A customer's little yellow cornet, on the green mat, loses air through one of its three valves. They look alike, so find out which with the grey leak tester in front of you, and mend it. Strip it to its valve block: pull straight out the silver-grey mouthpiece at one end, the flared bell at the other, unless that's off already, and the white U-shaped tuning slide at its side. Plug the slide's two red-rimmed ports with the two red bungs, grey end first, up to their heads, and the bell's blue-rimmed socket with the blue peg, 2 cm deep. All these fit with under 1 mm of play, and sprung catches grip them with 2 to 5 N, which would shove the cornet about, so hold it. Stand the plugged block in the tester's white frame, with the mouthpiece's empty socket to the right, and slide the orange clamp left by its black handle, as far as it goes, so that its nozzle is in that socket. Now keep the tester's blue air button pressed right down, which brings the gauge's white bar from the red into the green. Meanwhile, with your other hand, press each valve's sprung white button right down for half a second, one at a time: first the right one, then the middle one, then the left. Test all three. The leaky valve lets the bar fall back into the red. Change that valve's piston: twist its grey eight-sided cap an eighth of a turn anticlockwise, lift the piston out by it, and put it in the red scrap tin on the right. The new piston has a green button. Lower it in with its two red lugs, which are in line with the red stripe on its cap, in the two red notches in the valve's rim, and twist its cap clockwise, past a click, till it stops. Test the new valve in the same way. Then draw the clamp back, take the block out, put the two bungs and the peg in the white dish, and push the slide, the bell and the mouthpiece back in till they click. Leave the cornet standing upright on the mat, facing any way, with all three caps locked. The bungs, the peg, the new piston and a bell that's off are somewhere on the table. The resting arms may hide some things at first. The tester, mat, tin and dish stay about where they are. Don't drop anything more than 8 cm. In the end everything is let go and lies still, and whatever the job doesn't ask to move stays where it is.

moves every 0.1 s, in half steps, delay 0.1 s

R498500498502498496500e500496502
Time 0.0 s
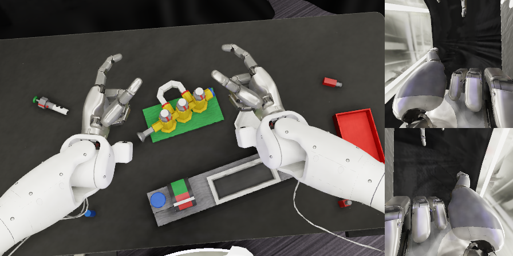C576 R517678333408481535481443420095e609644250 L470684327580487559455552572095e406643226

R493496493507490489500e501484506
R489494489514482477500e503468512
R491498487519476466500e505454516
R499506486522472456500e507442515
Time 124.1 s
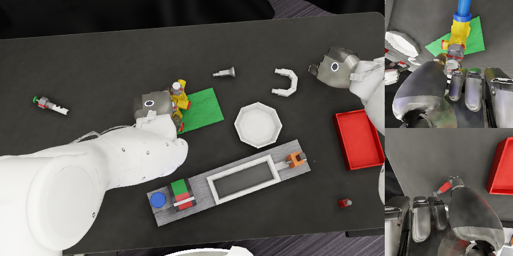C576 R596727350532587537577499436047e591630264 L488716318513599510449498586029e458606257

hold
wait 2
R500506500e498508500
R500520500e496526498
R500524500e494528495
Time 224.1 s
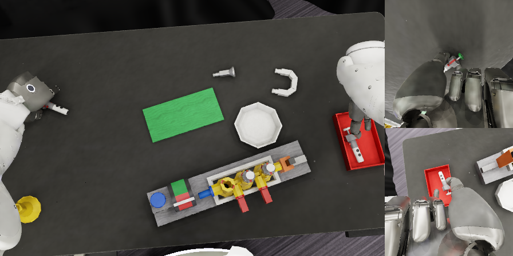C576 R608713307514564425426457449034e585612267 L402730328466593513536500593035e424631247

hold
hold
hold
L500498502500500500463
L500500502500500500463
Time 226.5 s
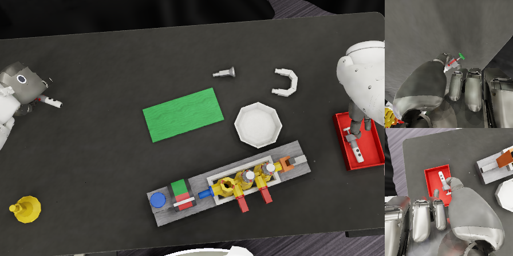C576 R608713307514564425426457449035e585612267 L407715330467593514534498594025e424614249

L644520527505488492490e550498524
L669522517505486492490e562498528
L685524500503486494490e570498526
L689524476498488498490e574498525
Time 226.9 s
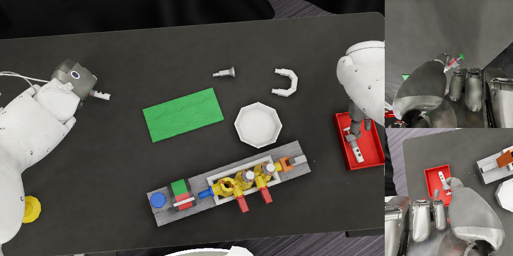C576 R608713307514564425426457449035e585612267 L442721333470595513523494597025e436614254

L679520455496490502490e573498518
L656516441495494506490e569498514
L626512439493496507490e559500509
L593506446495498508490e546500506
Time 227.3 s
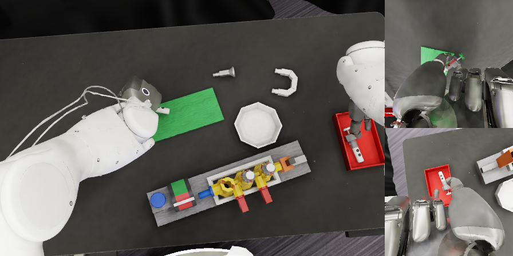C576 R608713307514564425426457449035e585612267 L473724323467594508518498598025e448614257

L553502467e526500502
L519500488e510500501
hold
hold
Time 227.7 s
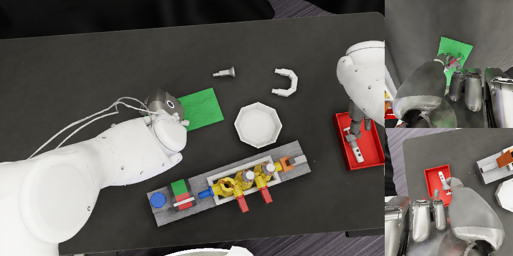C576 R608713307514564425426457449035e585612267 L483725317465593507517499599025e454614258

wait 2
L500508500e502506500
L500520500e502520500
L500522500e502522500
L502510500e502510500
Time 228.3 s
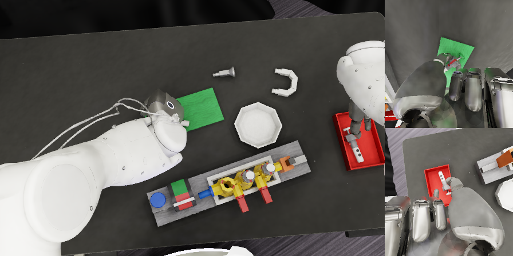C576 R608713307514564425426457449035e585612267 L483728317465593507517499599025e454616258

hold
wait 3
L500502498498502500517
L500502498498500500517
L500500500500500502513
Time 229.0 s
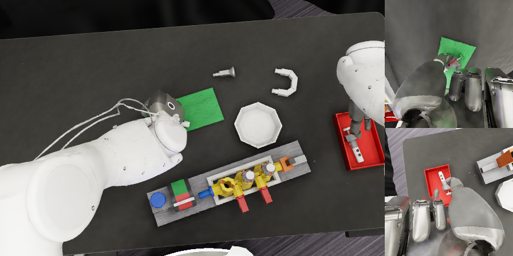C576 R608713307514564425426457449035e585612267 L483728317465593506517500598034e454617258

hold
hold
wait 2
L498480500
L500460500
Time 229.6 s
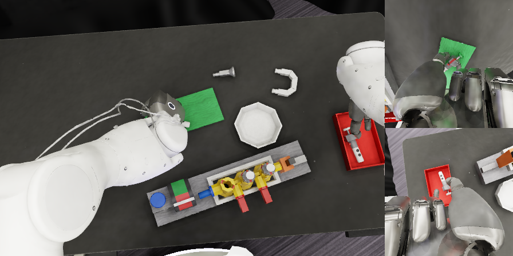C576 R608713307514564425426457449035e585612267 L483727316464593506518500598035e454616258

L500454502
L500454502
L500474502e484484497
L500494500e488502499
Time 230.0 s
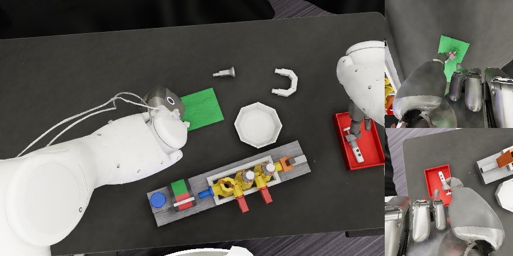C576 R608713307514564425426457449035e585612267 L483718317464593506518500598035e452609257

hold
hold
hold
L500470500
L500440500
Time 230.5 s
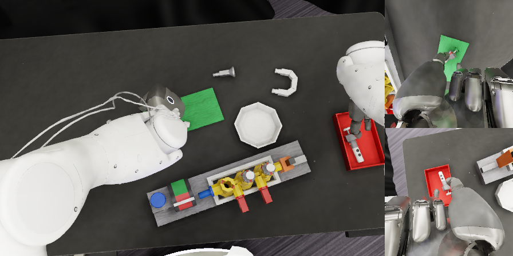C576 R608713307514564425426457449035e585612267 L483716316464593506518501598035e451607257

L498460504
L498492502
hold
hold
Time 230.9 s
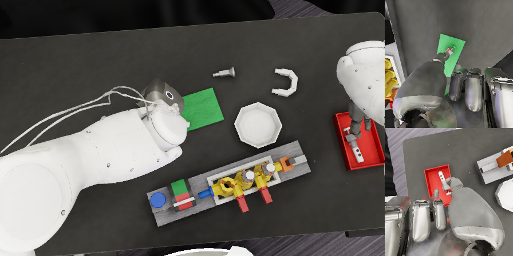C576 R608713307514564425426457449035e585612267 L483710317464593506518500598035e449604256

L506504497498500496500e496504500
L525514494493500485500e486518501
L547522490487502471500e474534502
L559526487483502460500e464548499
L561526491482502452500e456560494
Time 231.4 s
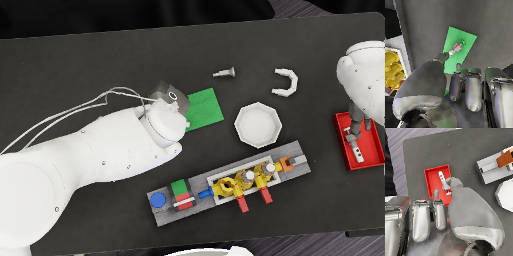C576 R608713307514564425426457449035e585612267 L492715315484599498519505598035e444610256

L553520495481502446500e451568490
L536510501483500444500e445574481
L513504507487496445500e444576473
L489502511492494449500e447572467
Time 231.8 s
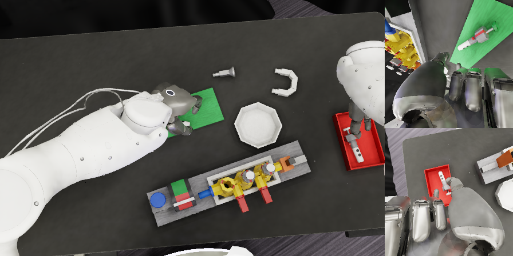C576 R608713307514564425426457449035e585612267 L500718315527595485523509597035e433625252

L463502513496494455500e449566461
L443504509498494460500e454560458
L433506504501492468500e460550458
L436508500502492476500e467538463
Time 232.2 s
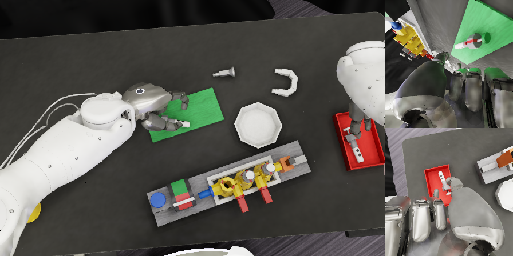C576 R608713307514564425426457449035e585612267 L491719317553584486521504598035e424637245

L446508499503496484500e478528472
L466504499503498492500e487516483
L488502499e495504493
hold
